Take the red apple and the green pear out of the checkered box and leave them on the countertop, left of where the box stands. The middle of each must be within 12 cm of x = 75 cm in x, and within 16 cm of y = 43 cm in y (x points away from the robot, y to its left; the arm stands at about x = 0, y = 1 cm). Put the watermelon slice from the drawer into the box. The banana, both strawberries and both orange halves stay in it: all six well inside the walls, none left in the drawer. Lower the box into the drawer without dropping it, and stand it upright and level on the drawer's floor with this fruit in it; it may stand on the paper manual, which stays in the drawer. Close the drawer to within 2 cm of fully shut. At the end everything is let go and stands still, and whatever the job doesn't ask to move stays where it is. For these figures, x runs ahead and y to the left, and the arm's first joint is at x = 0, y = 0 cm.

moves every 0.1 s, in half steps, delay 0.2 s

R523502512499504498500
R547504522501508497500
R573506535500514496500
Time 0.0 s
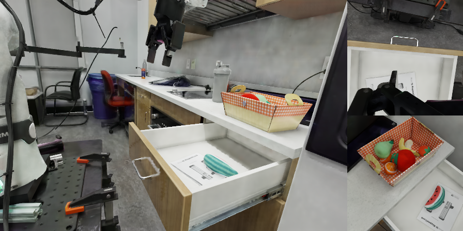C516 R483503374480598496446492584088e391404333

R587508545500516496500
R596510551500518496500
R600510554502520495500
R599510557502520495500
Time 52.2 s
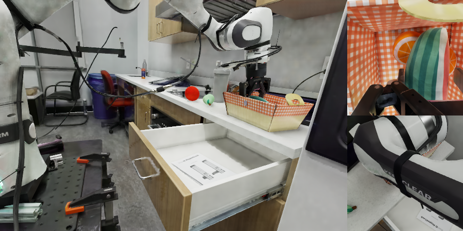C516 R582536426516599506592483536071e462447380

R495480498
R490462499
R484430495
R479406491
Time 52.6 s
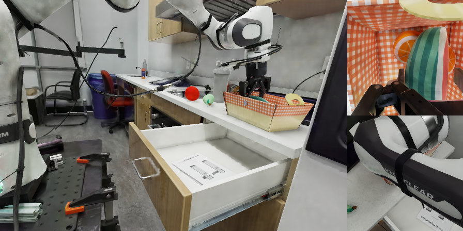C516 R582534426516598507592483536071e461445379

R464398472
R452400451496500498500
R449430442494502497473
R452458444494502497473
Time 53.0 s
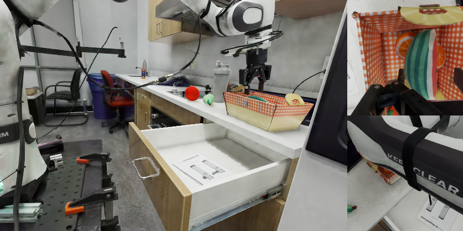C516 R579520425516598509592482536071e457438377

R460482454494500497476
R474494462494500494485
R487498468495500491494
R493496472495500491500
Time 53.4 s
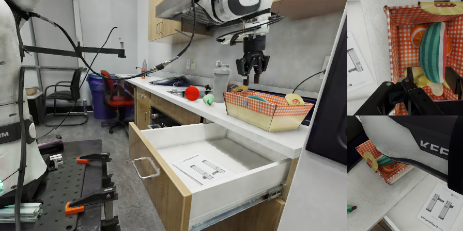C516 R571514419514599509592483536044e451429373

R499494473495500491500
R501490474495502491500
R504488475495502491500
R507490480495502491500
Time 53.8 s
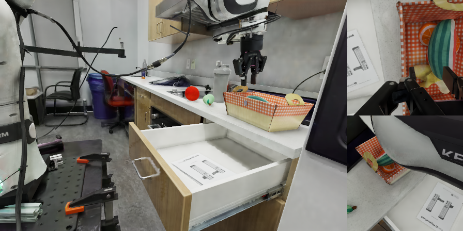C516 R568514417514599509592483536044e448426371

R513492486495500491500
R516494488495500491500
R520494491494500490500
R522494490494502490500
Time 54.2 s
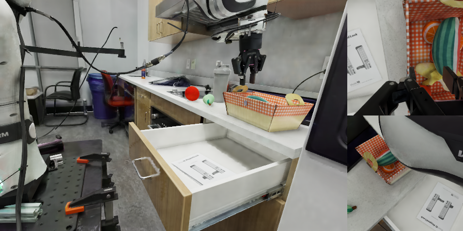C516 R566513415514599509592483536044e446424370

R523494492495502491500
R517494493496502493500
R511496496
R508498498
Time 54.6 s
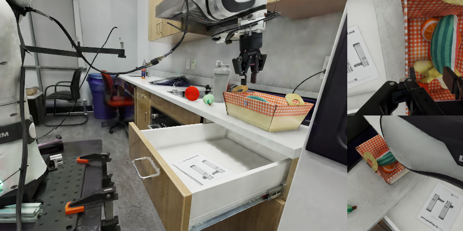C516 R568513414517598508591481537044e446423370

R504502500
hold
hold
hold
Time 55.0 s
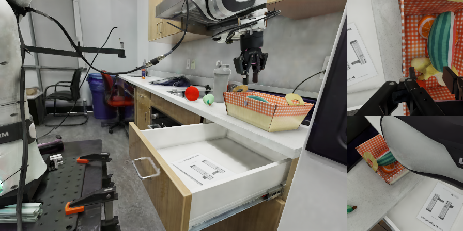C516 R569512414518598507591480536044e446423370

hold
hold
hold
hold
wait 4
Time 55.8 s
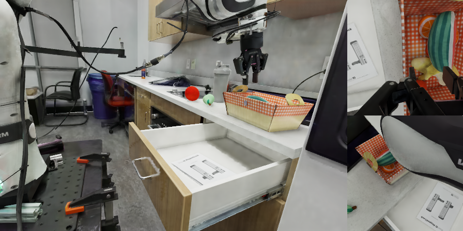C516 R569513414518598507591480536044e446424370

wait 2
R485512486
R468528468
R459554461
R455572461
R459558473
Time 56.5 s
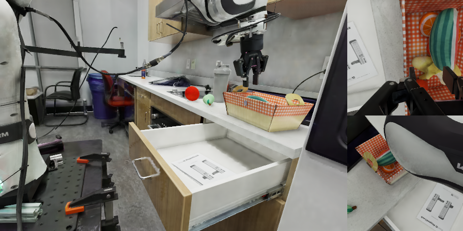C516 R568517411519598506592480535044e446423370

R469554486
R481552499
R487536505503496501500
R493534508505496502500
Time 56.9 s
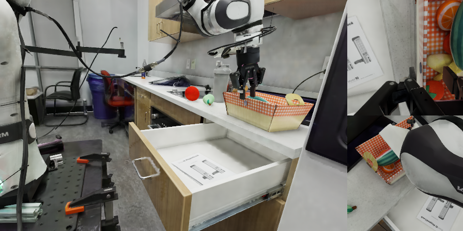C516 R565527407519598505592480534044e446423370

R497534511505496502500
R497526511505496502460
R497520511505496502460
R496512509505496502460
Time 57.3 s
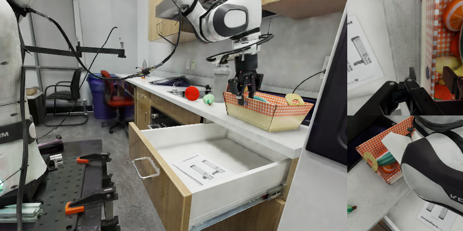C516 R565532407519598504592480535041e447425371

R496504509506496503468
R496502509508496502477
R496500509508496502486
R495500507506496503494
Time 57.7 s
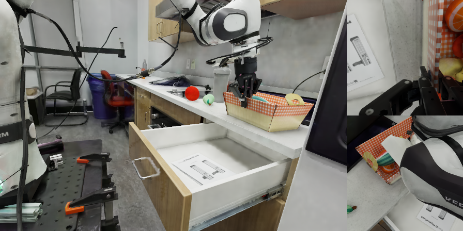C516 R566533407519598504592480535006e447425372

R495500507505496502494
R495496507504498502494
R494492506
R493482504
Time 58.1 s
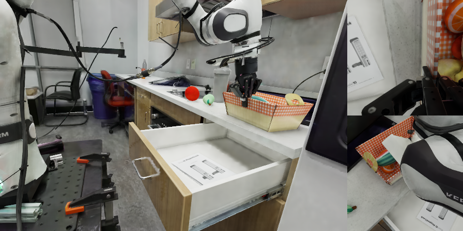C516 R566533408519598506591480536006e447425372

R493472504
R490456503
R491442500
R492444498
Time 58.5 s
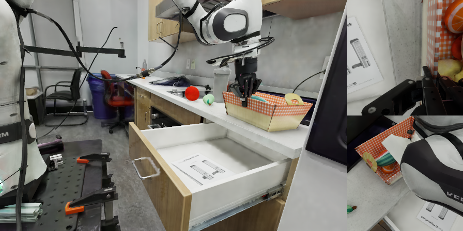C516 R565533408519598507591480536006e447425371

R491454496
R492466493
R493476492
R493482492
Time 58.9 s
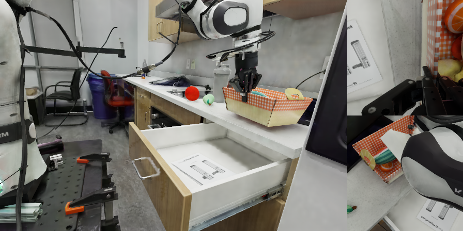C516 R565528409519598509591479535006e446423370

R493482492
R496482493
R499484494
R502490495
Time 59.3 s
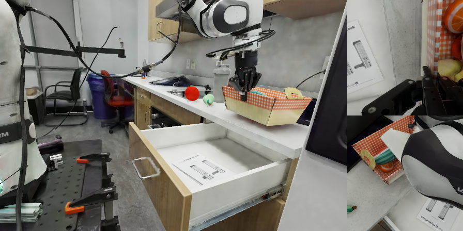C516 R564527409518598508591480536006e445423369

R502496496
hold
hold
R501504502
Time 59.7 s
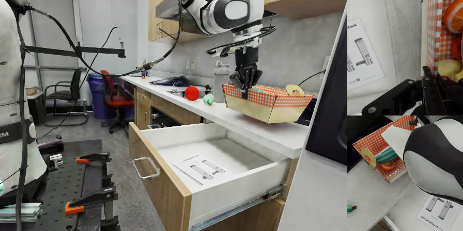C516 R564525408518598507591481536006e445422369

R501504502
R503504501
R502504499
R503504498
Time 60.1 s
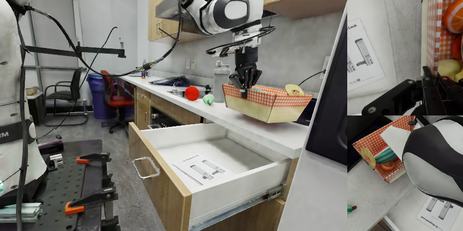C516 R564525408518598507591481535006e445422369

R502504499
R503504501
R503504501
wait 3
R504498502
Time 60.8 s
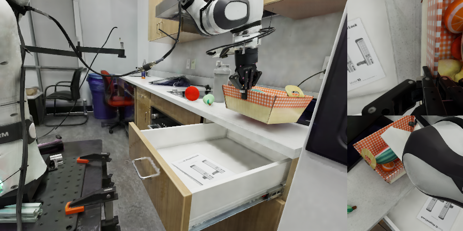C516 R564526408518598507592481535006e445422369

R504498502
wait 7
R487500494
R474500487
R446500473502498499494
R420500460
R419496463
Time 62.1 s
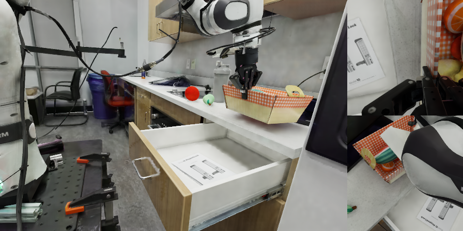C516 R564526408518598506592481536006e444421369

R404490460
R396488458503496498494
R396488458
R388490456
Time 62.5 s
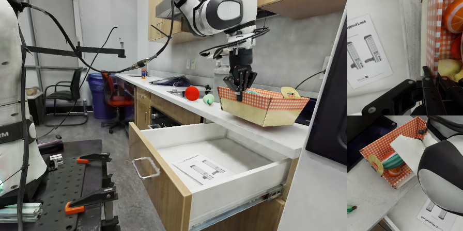C516 R556527402518598506591481537006e439417365

R383490456504496500494
R390490459
R387490458504496500494
R387490458506498499494
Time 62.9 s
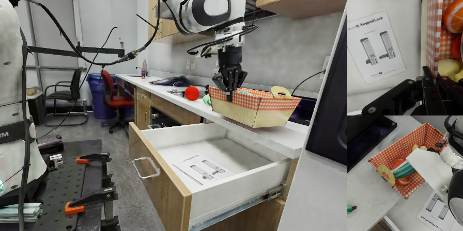C516 R545527397518598505591482538006e432412359

R393490462506498499494
R390490461506498499494
R388488460506496499494
R395488465507496496494
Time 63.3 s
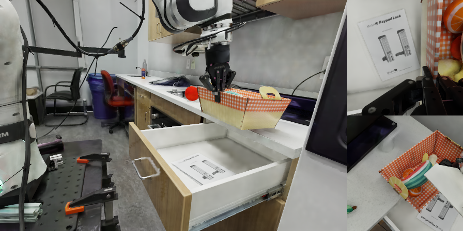C516 R532527390517598505590483539006e424407349

R394492463507496496494
R392494460507496496494
R400496462507498496494
R410518466507498496494
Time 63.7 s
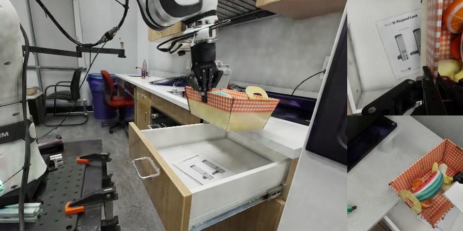C516 R520527385517599505590483541006e416405340

R417538471507498496494
R430544478507498496494
R448562486505498497494
R466572492504498495494
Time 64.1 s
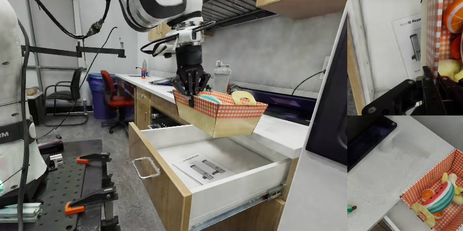C516 R510532380516598506590483541006e411404335

R479572496
R488584495
R494592497
R495588498
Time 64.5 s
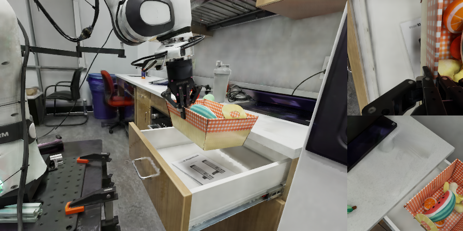C516 R506542379518598507589481541006e414405339

R495592498
R496590498
R498586497
R499560498
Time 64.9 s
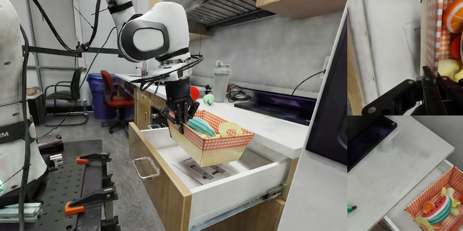C516 R505555379517598509590481540006e423407349

R505550497
R509542495
R509536492
R507534492
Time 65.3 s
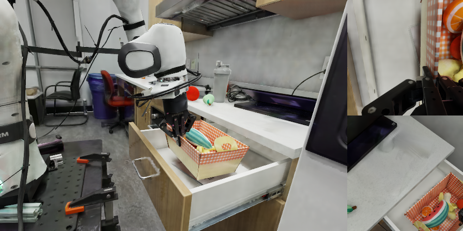C516 R504564380517598508589481541006e430411358

R505528493
R503524494
R503520494
R503518494
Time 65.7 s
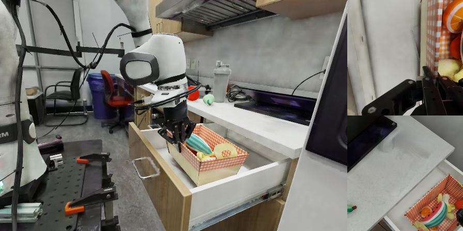C516 R505569380517598508589481541006e436414360

R503516494
R503512494501500497525
R501510493500500500525
R498508492500500500524
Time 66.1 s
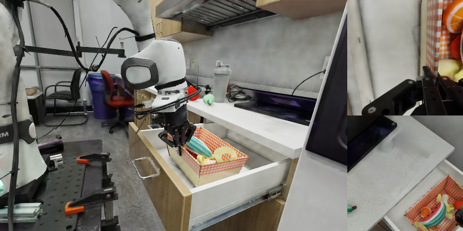C516 R505572380518598508589480541007e439415361

R498506492500498500515
R495504491500498500506
R494504490
R492504491
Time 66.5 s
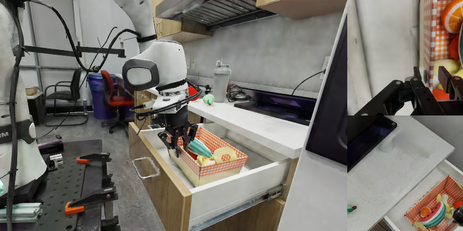C516 R506572380518598508589480541031e440416361

R493504492
R494502494
R495502496
R494500497
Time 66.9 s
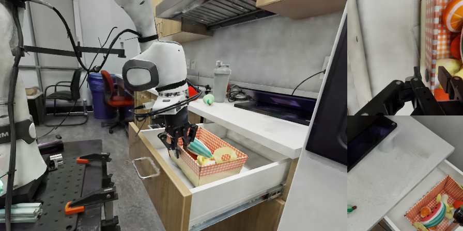C516 R506573380518598509589480541031e440416360

R495498498
R495498498
R496498498
R496498498
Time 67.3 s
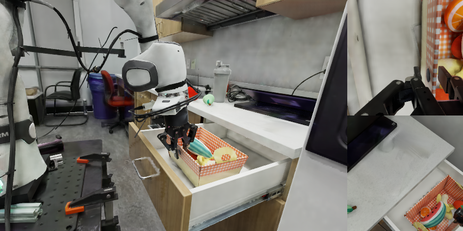C516 R506573379518598508589480541031e441416360

hold
hold
hold
hold
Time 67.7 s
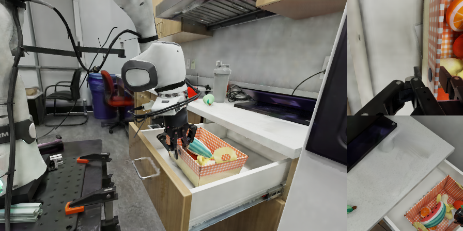C516 R505573379518598508589480541031e441416360

R499496503
R499496503
R499496503
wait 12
R496478498
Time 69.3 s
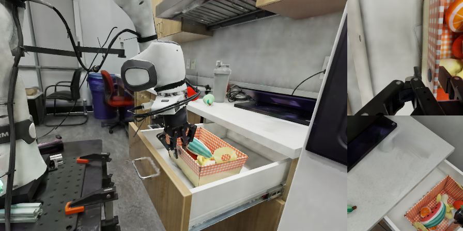C516 R505573379518598508589480542031e439415360

R493458495
R479422491499498503500
R467394491500496504500
R439392482499482510500e374436371
R413398471497470515500e373442340
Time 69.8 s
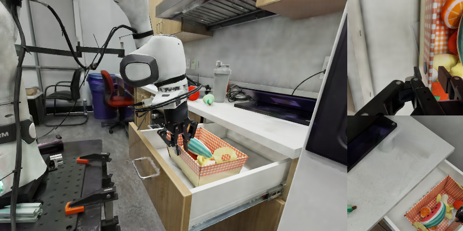C516 R506566378519598506588480543031e432412357

R394418459495462519469e381458338
R392432451493456520469e386472348
R423452465496468514472
R430468466495468512481
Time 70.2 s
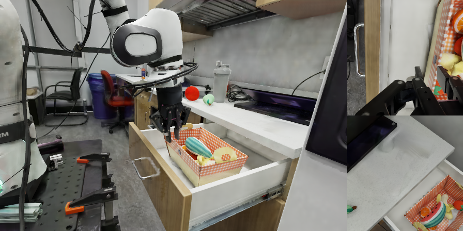C516 R493555374509599505580490559018e419406343

R432482458493464511491
R451490459492470509500
R448490453493466511500
R442490450491460512500
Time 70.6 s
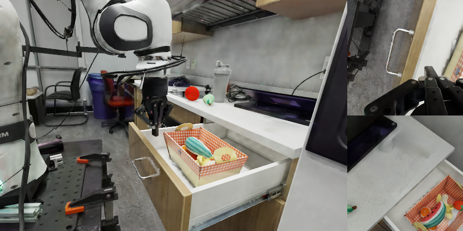C516 R481552371501600503571497571000e409404330

R459490456493468508500
R467506461495464507500
R475522464496460509500
R487552468496452509500
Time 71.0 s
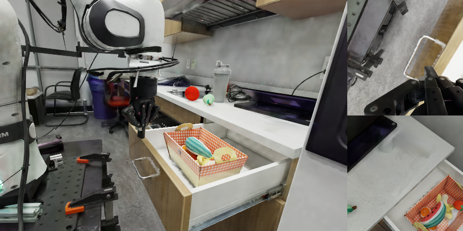C516 R473552367495600499557504582000e405405326

R501576474498448508500
R515564482498462504500
R533560488496462500500
R550552495496458498500
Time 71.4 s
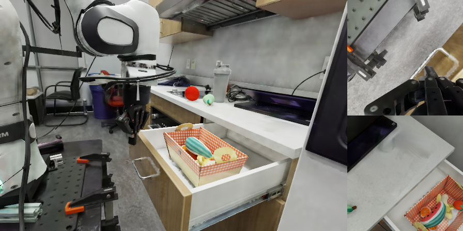C516 R468558365491600499539504592000e408405327

R569538504501454493500
R585526507501454490500
R601516512500456484500
R613510517500456479500
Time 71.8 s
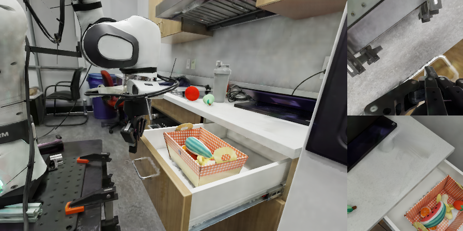C516 R470565367491600500517502599000e417405338

R621510523500458475500
R635506531501458469500
R626504527499466470500
R631504532499464470500
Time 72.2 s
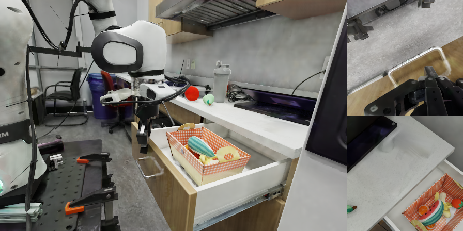C516 R477566370497600502499498600000e421406345

R634506534499462470500
R620504529499468473500
R625506530500468472500
R628506535502466471500
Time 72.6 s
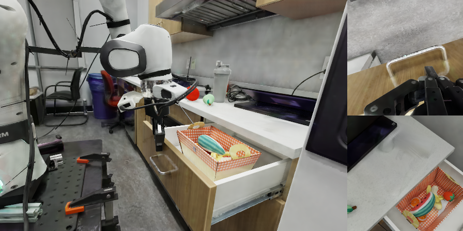C516 R490566376509599506479496598000e426408355

R619506531502470476500
R625506535504474475500
R630508539505478472500
R626508539506482474500
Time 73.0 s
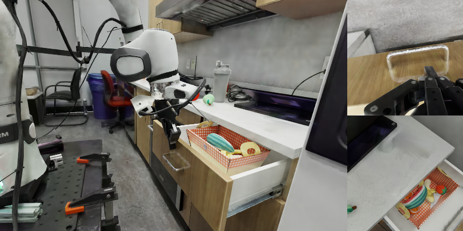C516 R501566380518598509464497593000e432411357

R630510543508488473500
R634510546510492473500
R626512544509496474500
R628512547511498475500
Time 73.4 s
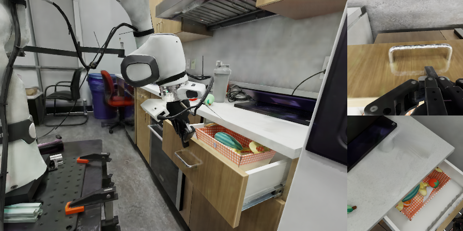C516 R513566386527595514457499590000e441415355

R629512549512498473500
R621512547511500475500
R624514549514502476500
R627514550516502475500
